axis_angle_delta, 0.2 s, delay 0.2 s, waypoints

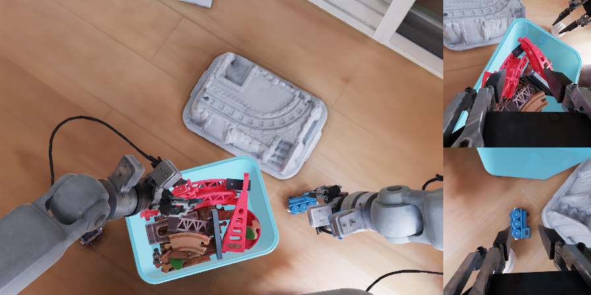R 289 -174 94, 25 36 -90, 94 12 31, 42. L 335 85 205, 11 -63 -77, -81 -50 29, 56. Camera 117 53 1445, 24 -3 -97, -14 -99 0

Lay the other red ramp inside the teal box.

right position: 0.0 0.0 0.0; rotation: -0.94 0.09 0.34 0.1; gripper: 4.2
left position: 1.4 2.2 -0.1; rotation: 0.37 -0.04 -0.93 9.0; gripper: 5.7
